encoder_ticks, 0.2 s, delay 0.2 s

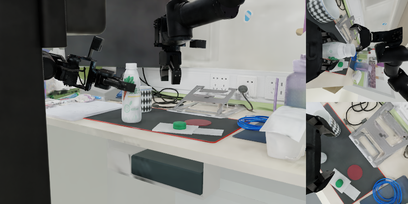R joints -51 -31 88 -103 -145 -20 -80, 360 -54 112, 0 -1 -100, -59 -81 1, 106. L joints 37 18 -20 -109 -7 -10 -27, 234 4 120, 55 -79 -25, -82 -57 -1, 57. Camera -600 -714 267, 78 60 -18, 61 -80 0
1467,1692,3047,878,393,1823,1136,106,2474,2256,1818,811,1973,1934,1746,57

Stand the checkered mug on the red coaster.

1448,1949,3048,1095,389,1759,1115,107,2474,2256,1818,811,1973,1934,1746,17
